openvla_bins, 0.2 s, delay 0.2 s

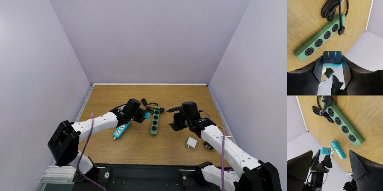R 165 137 764, -24 -1 97, 21 98 6, 81. L 6 128 812, 34 1 94, 30 -95 -10, 40. Camera 828, -3 -67 -74

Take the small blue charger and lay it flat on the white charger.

118 123 130 135 129 134 254 132 121 131 134 125 117 78
